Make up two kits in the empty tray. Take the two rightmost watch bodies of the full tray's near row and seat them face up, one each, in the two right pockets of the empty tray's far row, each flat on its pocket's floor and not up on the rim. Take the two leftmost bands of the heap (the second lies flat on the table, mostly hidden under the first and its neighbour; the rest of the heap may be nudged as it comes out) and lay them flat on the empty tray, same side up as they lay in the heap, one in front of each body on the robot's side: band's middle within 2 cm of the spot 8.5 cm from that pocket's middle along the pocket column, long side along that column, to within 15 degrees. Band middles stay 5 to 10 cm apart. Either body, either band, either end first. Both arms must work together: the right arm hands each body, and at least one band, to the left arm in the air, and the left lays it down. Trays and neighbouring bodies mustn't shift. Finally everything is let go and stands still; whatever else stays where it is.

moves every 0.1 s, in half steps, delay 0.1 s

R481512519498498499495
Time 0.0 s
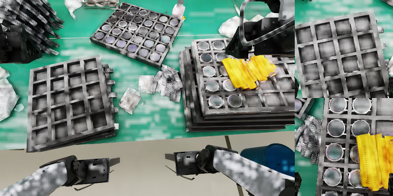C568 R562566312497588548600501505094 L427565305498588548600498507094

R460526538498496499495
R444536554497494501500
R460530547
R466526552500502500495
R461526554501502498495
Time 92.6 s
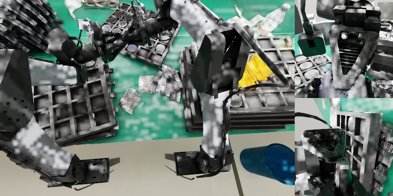C568 R477594347409536480534593510014 L480593348590497544544500410048

R495500497
R495500497 L501502498500500500530
R496500495 L501502498500500500530
R497500496 L499504502498498499517
R497500496 L496504507496494498500
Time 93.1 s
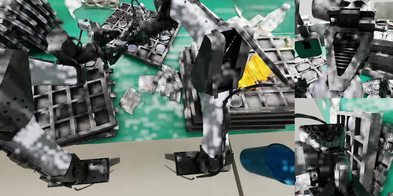C568 R477594347409536479534593510013 L481592347591496541541502409077

L495506509496494500500
L494508511494492499500
L494508512487492511500
L491510513481490524500
L490506511475490534500
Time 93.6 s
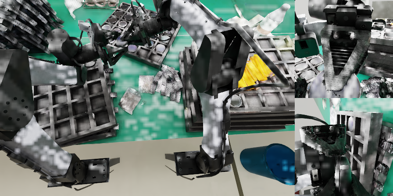C568 R477594347409536479534593510013 L481595347592501540540499408077

L488490505478492543500
L486494502476492546500
L483516498470490550500
L483536489461488552500
L484540483461490554500
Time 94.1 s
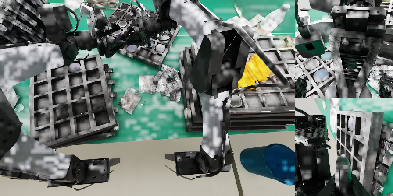C568 R477594347409536479534593510013 L480590350589524538539501408077

L483532477462490555495
L481528476464492556495
L478534473463492557495
L476544472460494558495
L475554471456494558495
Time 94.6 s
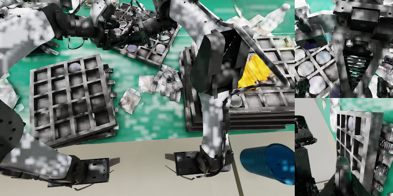C568 R477594346409536479534593510013 L481587351577553535541502409069

L471558469454494557500
L471554465462494546500
L472546463471494534500
L473544466478494525500
L477532475484496518500
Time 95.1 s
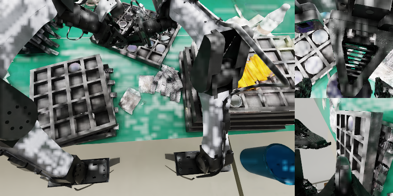C568 R477594346409536479534593510013 L479591349567569528542497409067

L481526481487496516500
L482522482488498514500
L484522483488498514500
L484520483489498512500
L483518484489496512500
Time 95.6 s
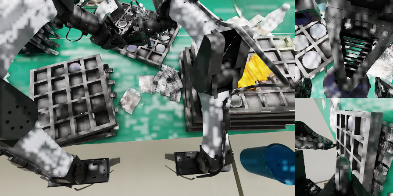C568 R477594346409536479534593510013 L479592348566570527542496409067

L485518485491496513500
L485518485491496513500
L485516485492498511500
L485516485490498511500
L485516485490498511500
L485516485490498511500
L485516485490498511500
L485516485492498511500
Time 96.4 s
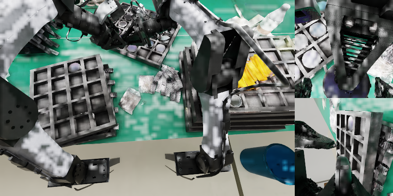C568 R477594346409536479534593510013 L479592348565571527542496409067

L487514486493498510500
L487514486493496510500
L489512487493496510500
L489512487493498510500
L489512487494498508500
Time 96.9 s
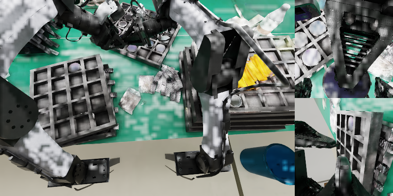C568 R477594346409536479534593510013 L478593348564572527542496409067

L489512487492498507500
L490510488494498508500
L490512488494498508500
L490510488494498508500
L490510488494498508500
L490510488494498508500
L490510488494498508500
L490510488494498508500
L490508488495498506500
L493506492495498504500
L497502494
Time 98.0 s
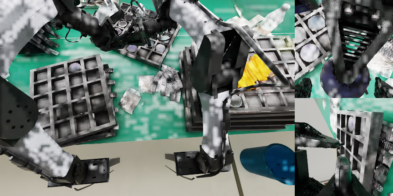C568 R477594346409535479534593510013 L477594347562574526543495410067

L497500496
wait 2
L504498500
L510496503
L515496506
L517496507
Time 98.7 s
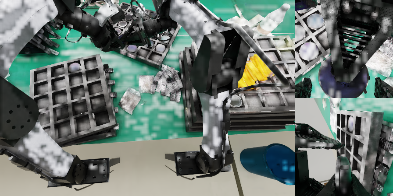C568 R477594346409535479534593510013 L479593347562574525542496410067

L511500506
L504504505
L500504504
L500504504
L500504504
L500504504
L501504503
L501502503
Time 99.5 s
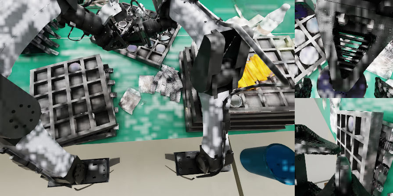C568 R477594346409535479534593510013 L479593347562575525542496409067

hold
hold
hold
hold
L499502502498498499495
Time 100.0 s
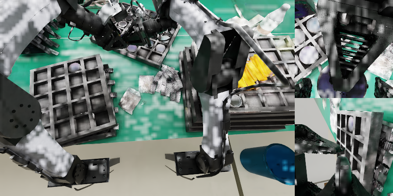C568 R477594346409535479534593510013 L479593347562575525543495410067

L499502502498498499495
L499500502500500500494
L499500502500500500494
L500500500500500500494
L500500500500500500494
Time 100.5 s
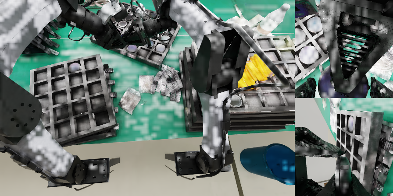C568 R477594346409535479534593510013 L479594348562575525543495410056

L500500500500500500494
L500500500500500500494
L500500500500500500494
L500500500500500500494
L500500500500500500494
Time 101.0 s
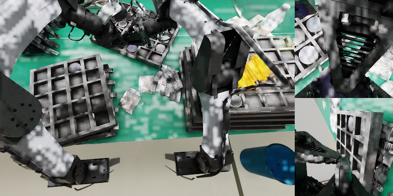C568 R477594346409535479534593510013 L480594347562575525543495410047

L500500500500500500495
L500500500500500500495
L500500500500500500507
hold
hold
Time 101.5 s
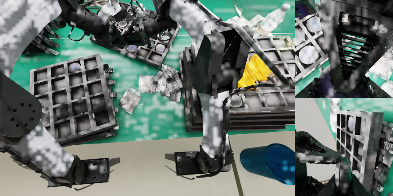C568 R477594346409535479534593510013 L480594347562575525543495410047

hold
R500500500500500500537
R500500500500500500537
R500500500500500500522
hold
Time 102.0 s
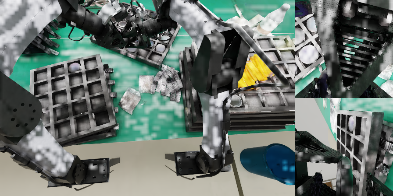C568 R477594346409535479534594510049 L479594347561575525543495410047

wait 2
R530498502502502496500 L472510497498488504500
R559496504503504495500 L447522493495474509500
R564496502503506495500 L444524491494472511500
R562502503506514485500 L426518491497466514500
R548508498508522475500 L413500498505460516500
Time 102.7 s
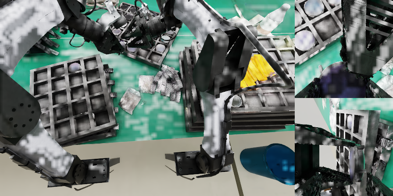C568 R483592347409536481535593510049 L475602346555580524552489415047

R531514496508518475500 L425490497509466514500
R525522508513524471500 L420492497508464515500
R523538517515528467500 L418500498507460517500
R522548514508526468500 L429500497506466514500
R520544517511528465500 L421502495505462516500
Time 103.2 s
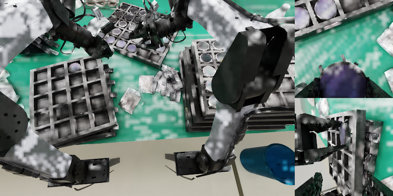C568 R488592343413549494549587509049 L461606343541586530570492429047

R519540519514530464500 L415502498505460516500
R518542514512526468500 L426498495506466514500
R521538516513528466500 L419500496507464517500
R524540519516532465500 L414504496506460519500
R525540517512528468500 L426500495507466517500
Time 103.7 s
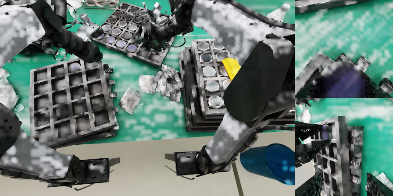C568 R491596342424564510564576507049 L448612342525591533584496446047

R527538518516532465500 L446488499510476512500
R529536522518536462500 L468478501511486508500
R535544516518540457500 L481474501513492505500
R538540518520542457500 L484474501512494504500
R541540521521544455500 L484474501512496504500
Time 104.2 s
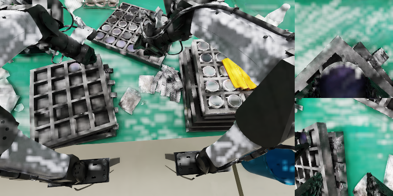C568 R493599340438575524577563503049 L444613342521592534588498452047

R545540526524546454500 L485476499512496504500
R545538526524546454500 L485476499512496504500
R548538525524548454500 L485476499512496504500
R550536526524548454500 L485476499512496504500
R552532525526550455500 L485476499512496504500
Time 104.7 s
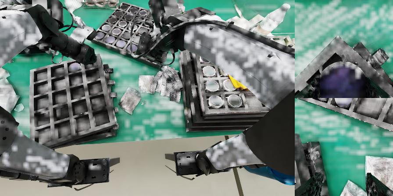C568 R496605339463584540590543493049 L444613342520591535588499452047

R552532525527550453500 L486478502512496504500
R553530523527550453500 L491484504507498504500
R562546519528548456495 L496496503
R569564516527546458495
R572574513522542462494
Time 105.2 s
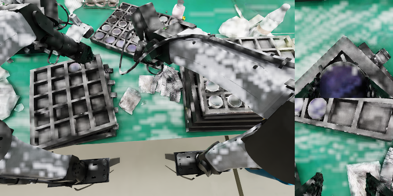C568 R501612338492584553595523478045 L443610342518590539588502453047

R561562516522536466490
R548550521521532473490
R540552519518526473493
R537556515515524476500
R536558512512522477500
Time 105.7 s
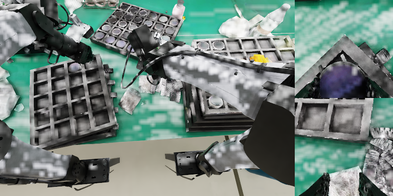C568 R506618338506580560594516469033 L442610342518590539589503454047

R536554510509520478500
R534548509509518478500
R532548508509516478500
R533550506507516479500
R531550505507516479500
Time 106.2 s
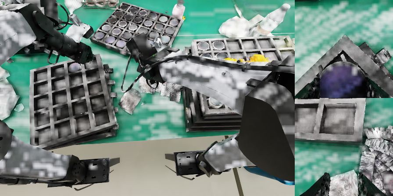C568 R508622338512578562593514465033 L442610342518590539589503454047

R531544505506514480500
R529538504506514480500
R529534504505512482500
R528534503505512482500
R528534503503510481500
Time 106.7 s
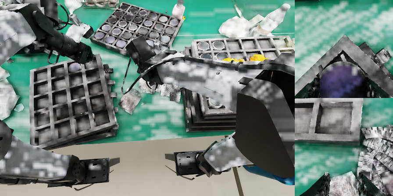C568 R508623338514577562592513464033 L442610342518590539589503454047

R528534503503510481500
R528536503503510481500
R528536503503510481500
R528536503503510481500
R528536503503510481500
R528536503503510481500
R527530500502510483500
R520512501504508488500
R513496505505506494500
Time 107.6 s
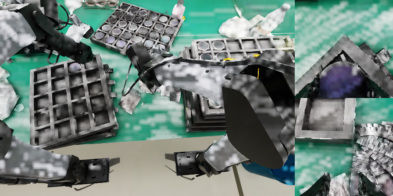C568 R511628338520577561592507461033 L442610342518590539589503454047

R509492505506504497500
R509494505505504496500
R509494505505504496500
R507494504505504496500
R507494504505504496500
R507494504505504496500
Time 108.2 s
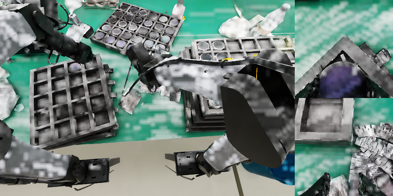C568 R511628338520576562592507461033 L442610342518590539589503454047

R508494502505504496500
R508496502502504496500
R508496502
R508496502
R508496502
R509502496501504494500 L499508502
R511506492501504494500 L497514501496500498500
R509510487498504495500 L497518501
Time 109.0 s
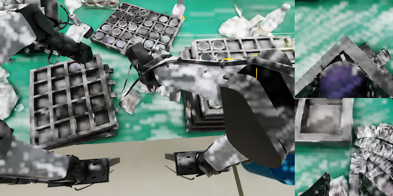C568 R511628338521575562591508460033 L442611342518590539589502454047

R511516483497504494500 L497520501494500499500
R510518481497504494500 L497518501
R513520480495504493500 L496516500494500499500
R513520480495504493500 L496512500
R512514486495504493500 L496506500
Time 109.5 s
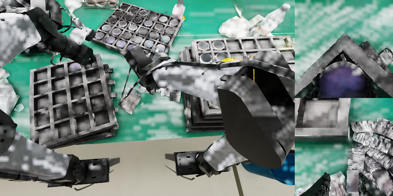C568 R511630337522575562591507459033 L442614342518592536589500453047

R513512489497502494500 L496498500
R513510489497502494500 L496494500
R512508490497502494500 L496494500
R511506492497502494500 L496494500
R509506491497500494500 L496494500
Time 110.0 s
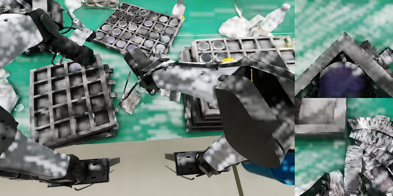C568 R511630336523575561590506458033 L442615342518592535589500454047

R509506491497500494500 L496496500
R509504491497500494500 L497496501
R509504491497500494500 L500496500
R511504492497500494500 L502494501
R509506491497500494500 L502496501
R509506491497500494500 L502494501
R509506491497500494500 L502496501
R511506492497500494500 L502496501
R511506492497500494500 L502496501
R509506491497500494500 L502496501
R508504493496500495500 L502494501
R508504493496500495500 L502496501
R508504493496500495500 L501496498
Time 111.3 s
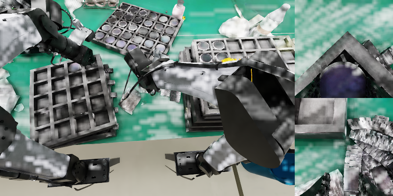C568 R512630336524575561590506458033 L442615343518592536589500454047

R508504493
R507504495
R507504495
R506502497
R506502497
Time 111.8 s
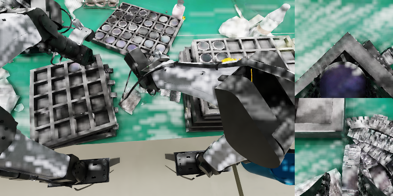C568 R512631335524576561590505458033 L442615343518592536589501454047

R506502497
R505502496 L501506498
R505502496 L501512498496500498500
R504502497 L501518498494500499500
R504502497 L501524498492500498500
R503502499 L501524498492500498500
R503502499 L501522498494500499500
L503518499494500499500
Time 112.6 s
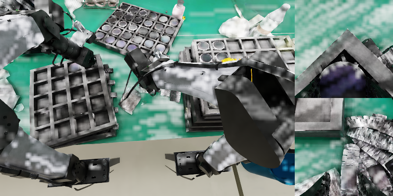C568 R512631335524576560590505458033 L442618342518593533589499454047

R503502499 L503516499
R504502497 L503514499
L503508499
L503506499
L503506499
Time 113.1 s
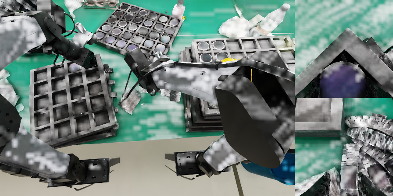C568 R512631335525576560590504458033 L442619342518593531589498454047

L503506499
L503506499
L503506499
L503506499
L503504499
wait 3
R502506501
R503512499499500497500
R503516499497500496500
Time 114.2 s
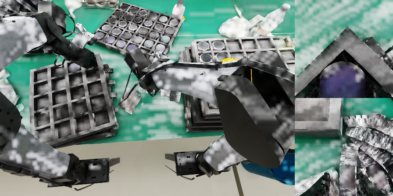C568 R513632334525576560590503457033 L442620342519593531589498454047

R500516500
R500514500496500498500
R500514500496500498500
R499516502496500498500
R499514502
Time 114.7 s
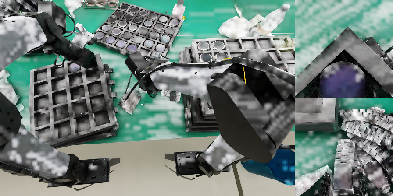C568 R514635334528577557590499457033 L442620342519593531589498454047

R499512502498500499500
R499512502498500499500
R500516500497500496500
R500514500
R499510502
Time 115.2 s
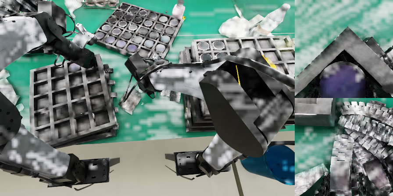C568 R514637333529577556590497457033 L442620342519593531589498454047

R500500500
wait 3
R499500502502500501495
R499500502500500500495
R499500502500500500490
R499500502500500500490
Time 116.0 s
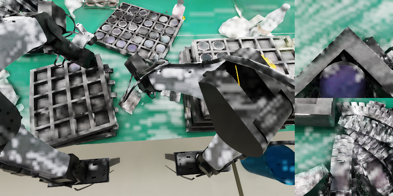C568 R514637333529577556590497457025 L442620342519593531589498454047

R499500502500500500490
R499500502500500500490
R499500502500500500495
R499500502500500500495
R499500502500500500495
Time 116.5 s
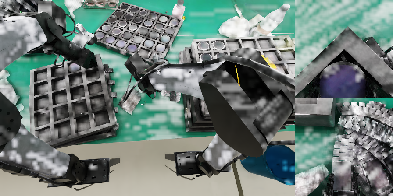C568 R514637333529577556590497457023 L442620342519593531589498454047

R499500502500500500505
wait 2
R493488501503500504500 L500500500500500500514
R487478502506500505500 L500500500500500500505
R485456503511500510500 L500488500504500500500
R482432504516500513500 L498478499506498501500
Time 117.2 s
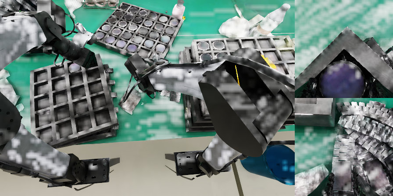C568 R514637333529577556590497457023 L441619342519593531589498454052

R466394505523498521500 L499452497513500500500
R450358505531494527500 L499426497520500501500
R429348506521482520500 L479394480530500498500
R414358505509472509500 L459370463537504494500
R414390500498468499500 L438392445531506492500
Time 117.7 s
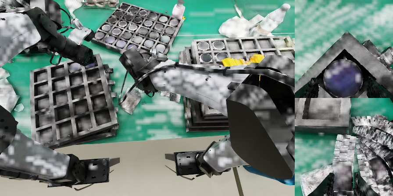C568 R505621334520574564593506464023 L439609341519589540589501454052

R421422488490466493500 L430428439523510491500
R428452478484466487500 L439466435512514490500
R448478479483472489500 L466488444506516492500
R439486479489472494500 L469482443509518491495
R429484481495472502500 L465470441512518490495
